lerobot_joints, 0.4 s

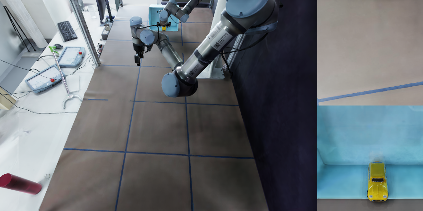R joints 35 -78 111 -124 90 145, 398 -527 96, -1 -71 -71, -100 1 0, 70. L joints -47 -136 -91 -78 -122 137, 562 161 194, 0 0 -100, 19 98 0, 87. Camera 388 1143 1012, 2 -58 -81, -100 -4 0
{"right_j1.pos": 34.9, "right_j2.pos": -78.5, "right_j3.pos": 111.3, "right_j4.pos": -124.0, "right_j5.pos": 90.2, "right_j6.pos": 145.3, "right_grip.pos": 80, "left_j1.pos": -47.4, "left_j2.pos": -136.1, "left_j3.pos": -91.3, "left_j4.pos": -77.7, "left_j5.pos": -121.5, "left_j6.pos": 137.3, "left_grip.pos": 99}

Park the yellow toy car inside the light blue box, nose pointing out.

{"right_j1.pos": 34.7, "right_j2.pos": -78.0, "right_j3.pos": 111.8, "right_j4.pos": -124.9, "right_j5.pos": 90.3, "right_j6.pos": 145.5, "right_grip.pos": 80, "left_j1.pos": -47.4, "left_j2.pos": -136.1, "left_j3.pos": -91.3, "left_j4.pos": -77.7, "left_j5.pos": -121.5, "left_j6.pos": 137.3, "left_grip.pos": 100}
